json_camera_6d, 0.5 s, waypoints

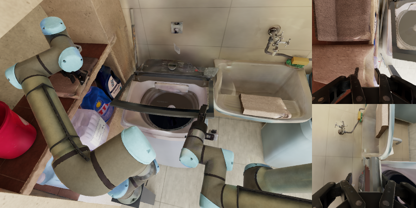R 252 38 874, 40 -58 71, 6 79 61, 71. L -391 -112 836, -12 50 86, 97 25 -1, 41. Camera 1047, -13 -54 -83
{"right": {"position": [0.252, 0.038, 0.874], "rotation": [0.915, 0.203, -0.350, 0.058, 0.791, 0.610], "gripper": 0.071}, "left": {"position": [-0.391, -0.112, 0.836], "rotation": [0.219, -0.832, 0.510, 0.968, 0.249, -0.010], "gripper": 0.041}}

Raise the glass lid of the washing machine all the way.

{"right": {"position": [0.250, 0.004, 0.855], "rotation": [0.923, 0.186, -0.337, 0.032, 0.836, 0.548], "gripper": 0.070}, "left": {"position": [-0.391, -0.112, 0.836], "rotation": [0.219, -0.831, 0.511, 0.968, 0.249, -0.010], "gripper": 0.042}}
